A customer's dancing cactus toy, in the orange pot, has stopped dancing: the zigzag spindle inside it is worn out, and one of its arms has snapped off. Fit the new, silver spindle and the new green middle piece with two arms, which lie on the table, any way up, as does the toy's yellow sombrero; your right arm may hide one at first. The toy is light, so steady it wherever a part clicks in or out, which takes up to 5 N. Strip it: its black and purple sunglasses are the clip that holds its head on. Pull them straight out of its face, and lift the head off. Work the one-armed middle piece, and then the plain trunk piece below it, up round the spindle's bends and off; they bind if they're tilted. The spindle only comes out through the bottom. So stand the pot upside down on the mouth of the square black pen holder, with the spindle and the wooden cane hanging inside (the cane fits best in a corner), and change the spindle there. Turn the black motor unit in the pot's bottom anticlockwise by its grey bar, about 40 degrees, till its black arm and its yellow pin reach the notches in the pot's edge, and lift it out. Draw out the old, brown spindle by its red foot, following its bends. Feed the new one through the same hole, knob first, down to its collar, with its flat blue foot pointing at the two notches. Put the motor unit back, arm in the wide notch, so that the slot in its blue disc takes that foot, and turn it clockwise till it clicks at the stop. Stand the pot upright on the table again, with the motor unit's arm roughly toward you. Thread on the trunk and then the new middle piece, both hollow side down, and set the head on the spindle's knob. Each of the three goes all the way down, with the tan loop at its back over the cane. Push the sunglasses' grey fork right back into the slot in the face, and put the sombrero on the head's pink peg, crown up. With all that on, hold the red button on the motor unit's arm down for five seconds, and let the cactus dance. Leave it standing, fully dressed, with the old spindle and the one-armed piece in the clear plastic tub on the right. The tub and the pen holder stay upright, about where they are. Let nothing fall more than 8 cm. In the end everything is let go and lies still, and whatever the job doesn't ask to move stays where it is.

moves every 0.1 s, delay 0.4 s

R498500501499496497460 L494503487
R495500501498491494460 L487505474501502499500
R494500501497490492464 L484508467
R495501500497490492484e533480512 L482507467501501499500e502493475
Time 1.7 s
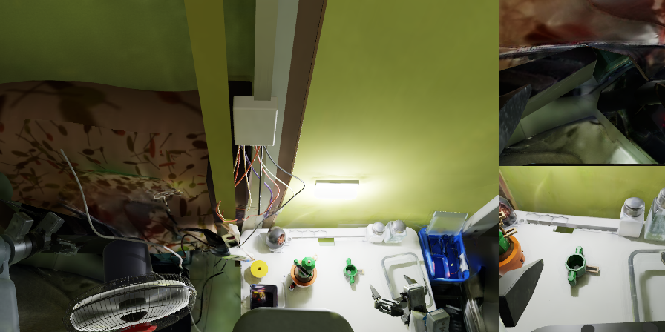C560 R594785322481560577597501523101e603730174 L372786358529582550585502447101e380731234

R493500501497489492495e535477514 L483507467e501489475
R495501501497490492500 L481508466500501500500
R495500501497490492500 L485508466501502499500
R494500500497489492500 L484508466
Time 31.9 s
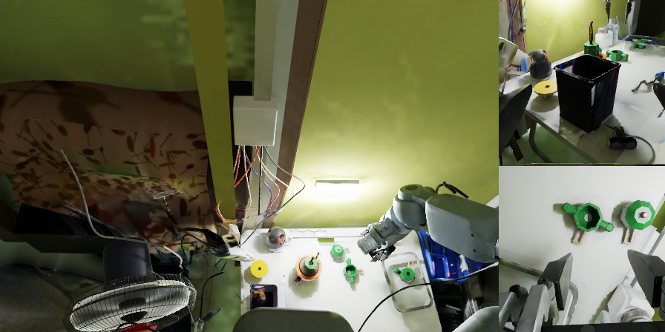C560 R585797343488599495449498586052e626659294 L490792298575507566566502425100e421731177

R465497491500494499500
R465497492501494499500
R466497492501494499500
R468497492500494499500
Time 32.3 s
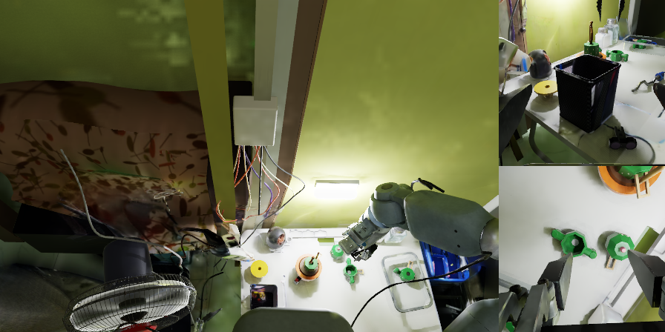C560 R570795341490599495441498581052e620657299 L490792298575507566566502425100e421731177

R480499494500497499500
R484499496500498499500
R484499496500497500500
R483498496500497500500e494502506
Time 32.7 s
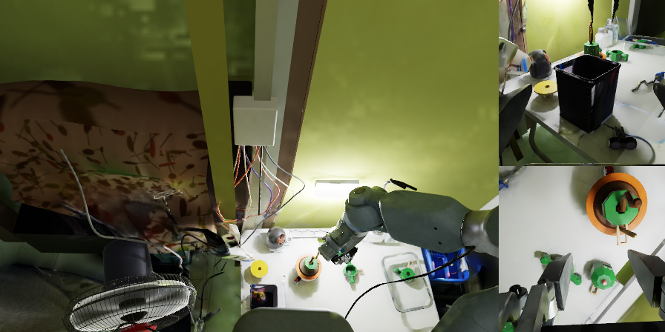C560 R558793339492600495436498576052e614655303 L490792298575507566566502425100e421731177

R488499496500498499500
R490499496
R492500497500498500500
R493500498
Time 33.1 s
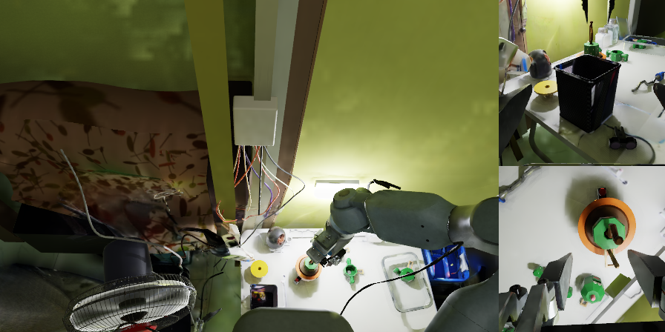C560 R550793337493600495432498574052e610654307 L490792298575507566566502425100e421731177

R493500498
R493499498500499499500
R493499498
R495500498
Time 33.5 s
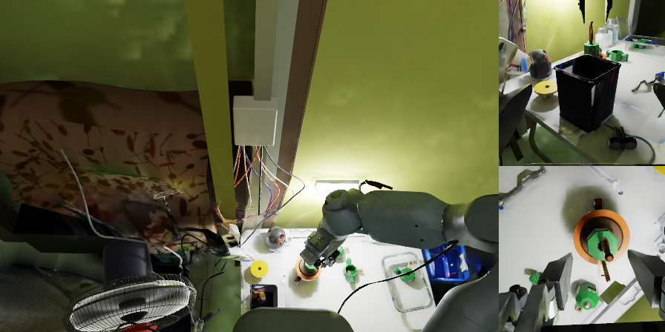C560 R547792336493600495431499572052e608654308 L490792298575507566566502425100e421731177

R499501498
hold
hold
hold
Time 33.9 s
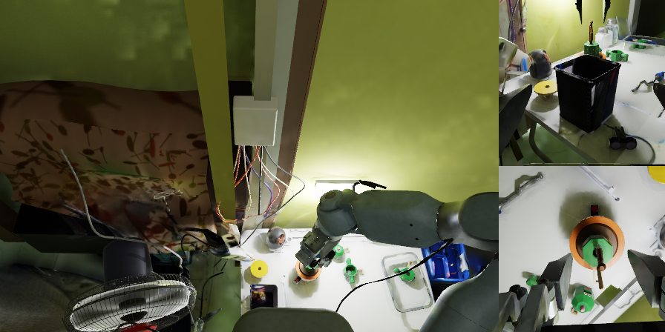C560 R544792336494600495430499572052e606654309 L490792298575507566566502425100e421731177

R504509503500500500505
R507518507500501500505
R509523509500503500500
R509522509
R506523505
R501524501
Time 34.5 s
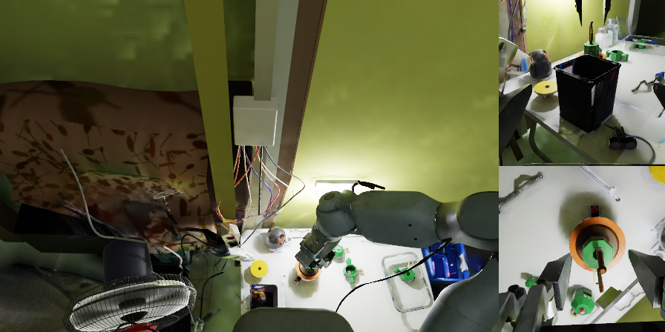C560 R545794336494600495430499572054e606656310 L490792298575507566566502425100e421731177

R499521499
R500517500
R500511501
R501507500
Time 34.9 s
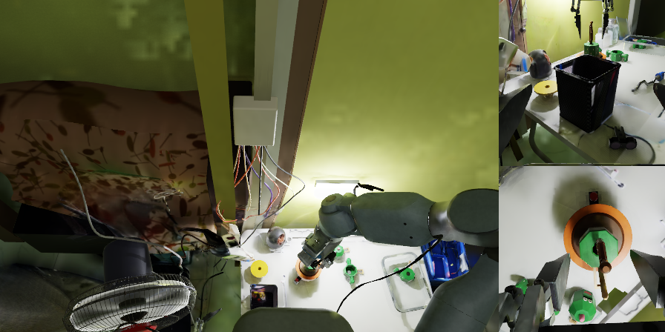C560 R547803338493600496432499573056e605661314 L490792298575507566566502425100e421731177

R501503501
R501501502
R501500502500501500460
R501501502500501500460
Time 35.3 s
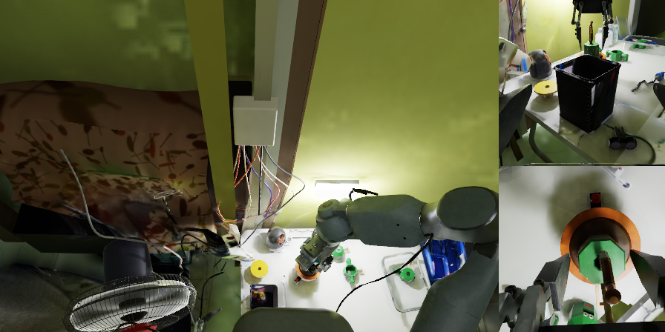C560 R546810337493600495432499573056e604665317 L490792298575507566566502425100e421731177

R500501501500500500460
R501500500500500500462
R501500500500500500462
R500500500500500500462
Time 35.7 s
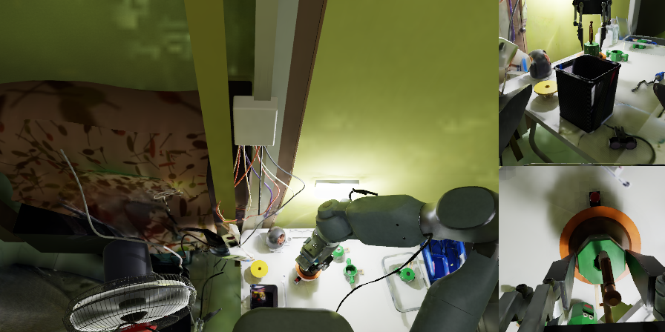C560 R547810338493600495432499573038e604666317 L490792298575507566566502425100e421731177

R500498501500499500490
R500495501500497500490
R498494500
R497494498
R496494496
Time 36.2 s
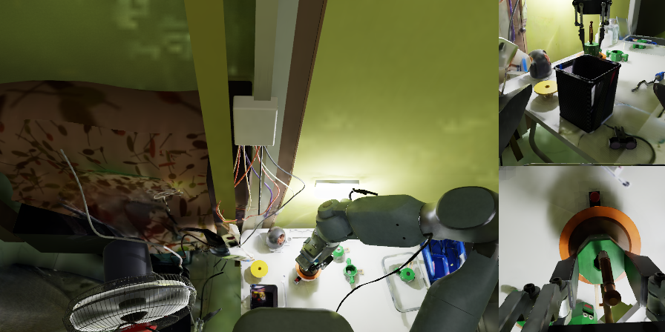C560 R547810338493600495432499573038e604665317 L490792298575507566566502425100e421731177

R495493496
R495493496
R495494496
R496494497
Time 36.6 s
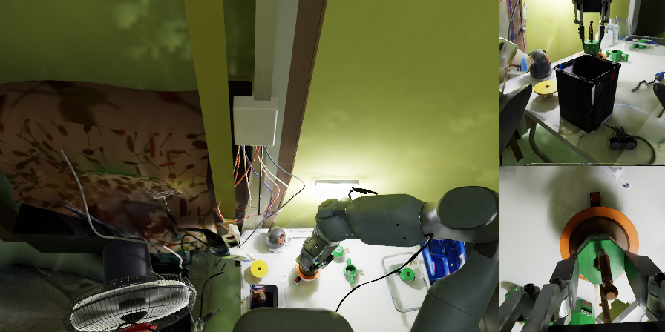C560 R546808338494600495430499572038e604664316 L490792298575507566566502425100e421731177

R498493499
R499493500
R499492501
R499495500
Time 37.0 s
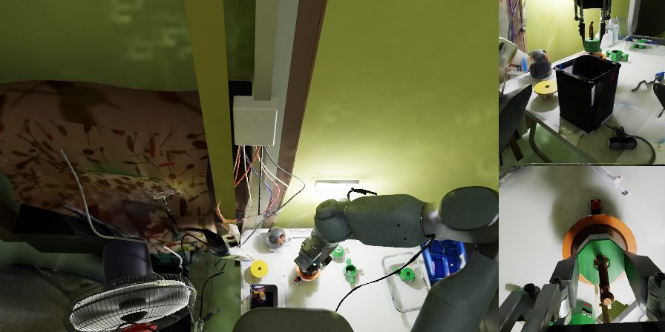C560 R545806336494600495430499572038e604663316 L490792298575507566566502425100e421731177

R499497500e504501498
R499498499
R499499499
hold
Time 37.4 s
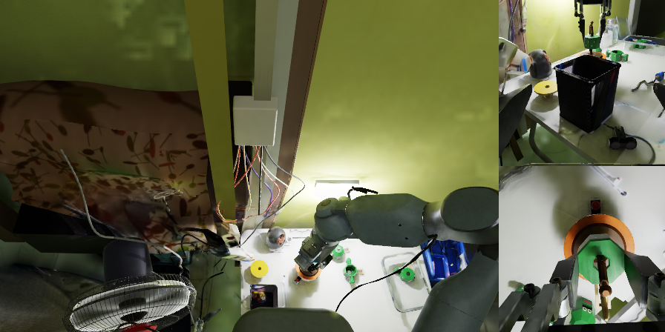C560 R545804337494600495430499572038e604662315 L490792298575507566566502425100e421731177

hold
hold
hold
hold
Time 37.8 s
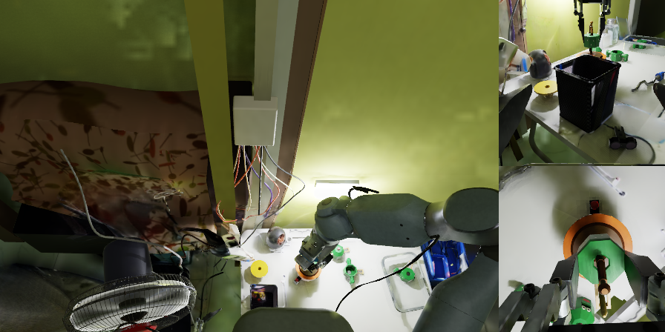C560 R545804336494600495430499572038e605662314 L490792298575507566566502425100e421731177

R500496500
R501493501
R502492503
R502494504
R503495504
R504495504
R504495505
R504495505
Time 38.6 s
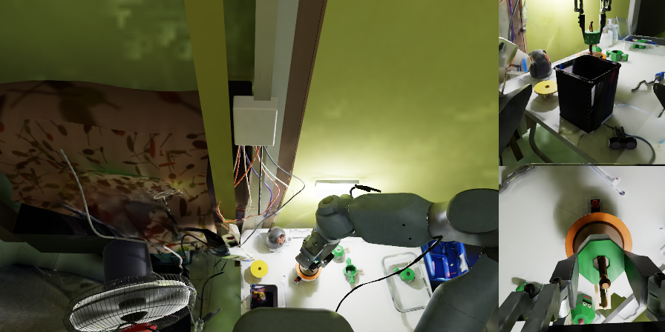C560 R546801337494600495430499572038e606661313 L490792298575507566566502425100e421731177

R502494503
R501494502
R500492500
R499490499
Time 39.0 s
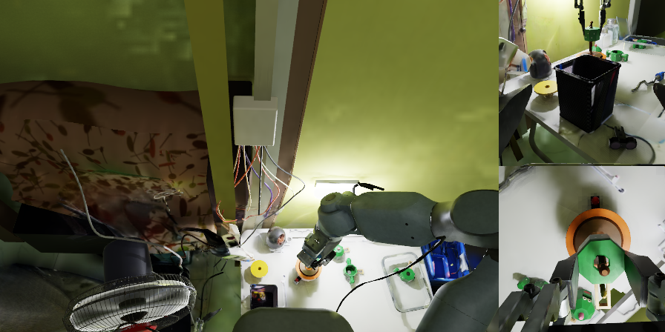C560 R547799338494600495430499571038e606659312 L490792298575507566566502425100e421731177

R498487500
R499486500
R499491501
R499497501
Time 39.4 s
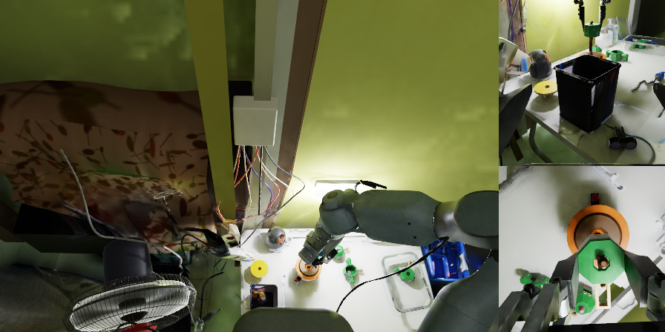C560 R547797338494600495430499572038e607658311 L490792298575507566566502425100e421731177

hold
hold
hold
hold
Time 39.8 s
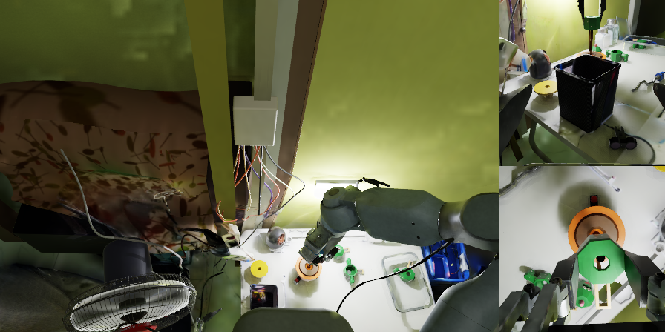C560 R547793338494600495430499572038e608655309 L490792298575507566566502425100e421731177

R501485500500501500490
R502470500
R513475498501509500490
R525489492501516499490
R534498486500519499490
R532498487500519499490
R531501488500519499490
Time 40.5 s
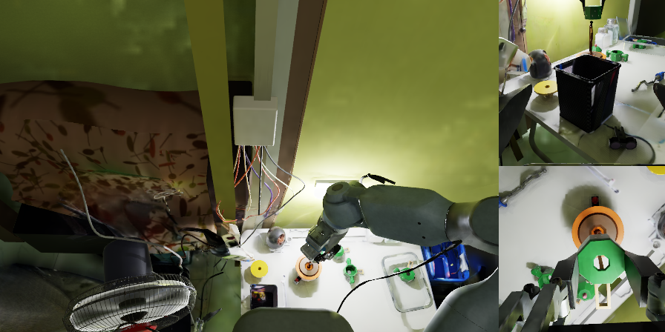C560 R548785338493600496434499575038e611652304 L490792298575507566566502425100e421731177

R529503489501519500490e528509472
R527509488500519500490e527513476
R524514489500519500490
R522520491500519500490
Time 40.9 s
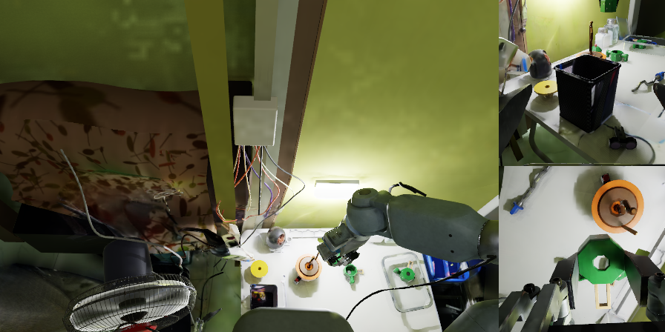C560 R562784334494600498458500591038e622652293 L490792298575507566566502425100e421731177

R521524491500519500490
R520528490500519500490
R518530490499520501490e508513496
R518531490499520501490e505510499
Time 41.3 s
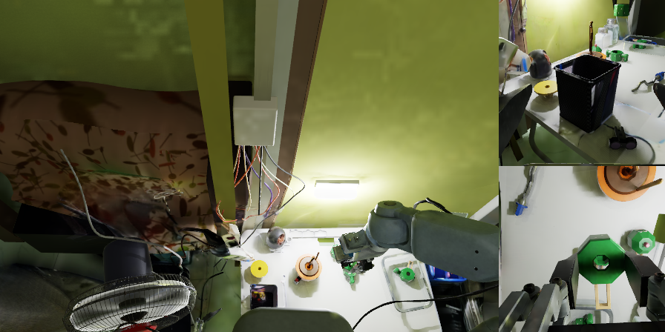C560 R571788331494600500481499598038e631657286 L490792298575507566566502425100e421731177

R522531492500519499490
R521531491499519500490
R519530491499519500490e506513499
R513518495500511500490e497499506
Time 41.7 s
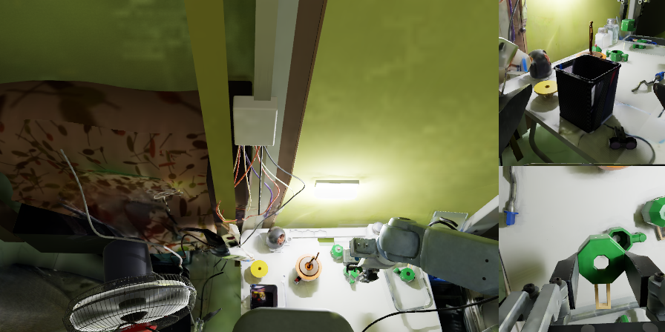C560 R579800328493600503514498599038e637664282 L490792298575507566566502425100e421731177

R512515495500508499490
R513517497500511499490
R513519494499511500490e498503507
R508512497500507500490e492494512
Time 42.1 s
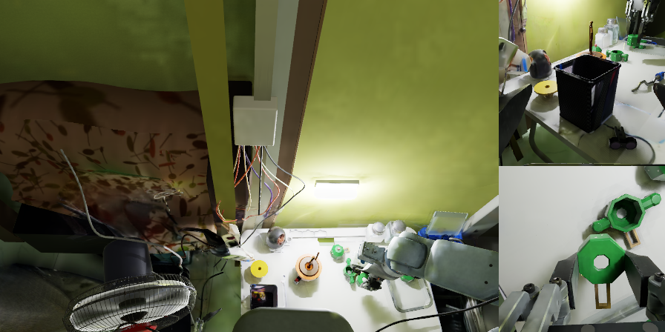C560 R585810325493600504536499593038e639669281 L490792298575507566566502425100e421731177

R507510499500503499490
R504510500
R503510500e491497515
R502508500500501500490e488494517
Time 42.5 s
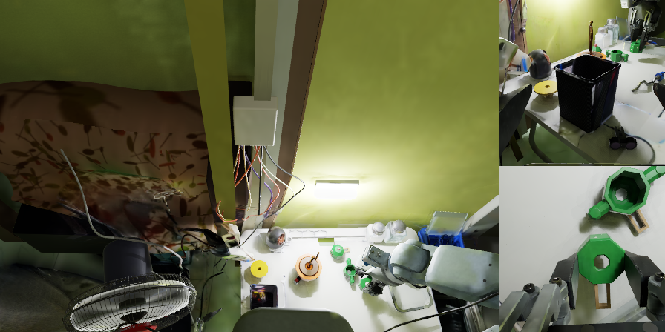C560 R589817324493600505549499587038e638670284 L490792298575507566566502425100e421731177

R504508499
R504508498
R503508499500501499490
R502507500e493499511
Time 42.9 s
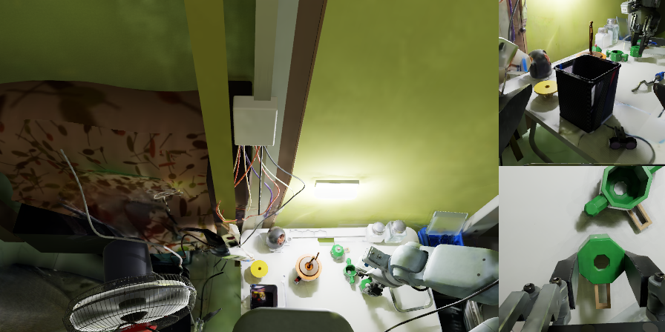C560 R589820324493600505550499587038e636670288 L490792298575507566566502425100e421731177

R501504500e493497509
R503502500
R502501499
R502501499
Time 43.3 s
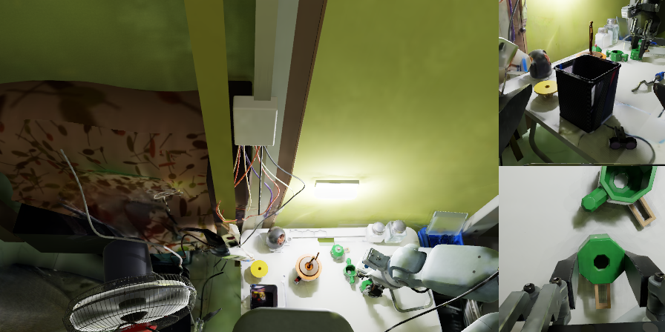C560 R590823324493600505551499586038e634670291 L490792298575507566566502425100e421731177

R502501499
hold
R501501499500501500517
R501501499500501500517
R501501499500500500515
R500500500500500500505
hold
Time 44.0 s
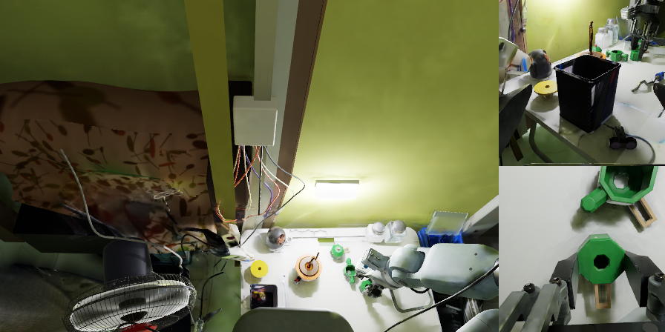C560 R590823324494600505551499586039e633669293 L490792298575507566566502425100e421731177

hold
hold
R500484500502500502500
R499468499503501503500
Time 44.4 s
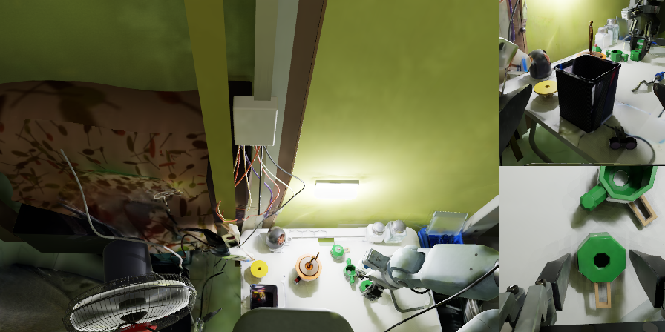C560 R591824324494600505551499586054e633669291 L490792298575507566566502425100e421731177

R492475501508503508540
R486490502512503512540
R486499498512504514536
R486498500512505514517
R487498501512505514507
R486498501513504514500
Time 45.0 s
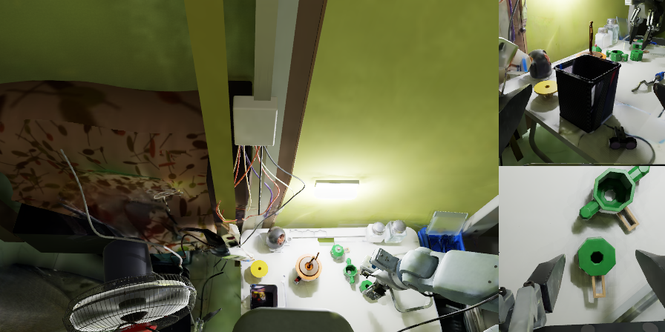C560 R588815324483597516554496584084e639667278 L490792298575507566566502425100e421731177

R486498502512504513500
R486499501512505513500
R486498503512504514500
R485500501511504515500
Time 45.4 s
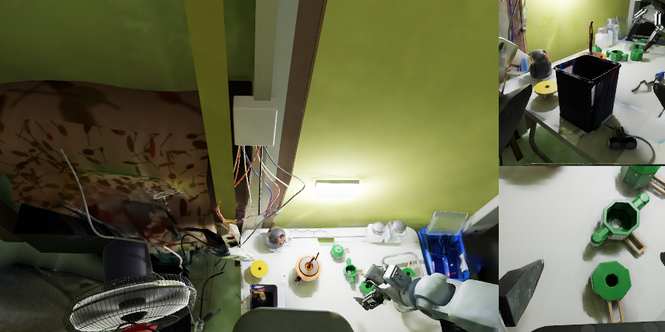C560 R582814325465587535560492580101e647675264 L490792298575507566566502425100e421731177

R484500502512504514500
R483499503512504514500
R482497505511504515500
R482496508512504515500
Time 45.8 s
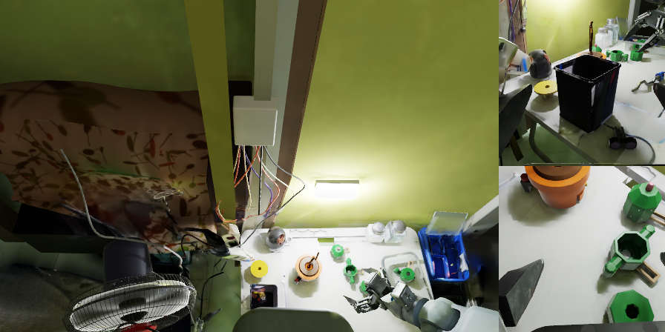C560 R576813326452573549565492575101e650686252 L490792298575507566566502425100e421731177

R481497507511503514500
R482499504509502512500
R486499504507501509500
R489500504505501507500
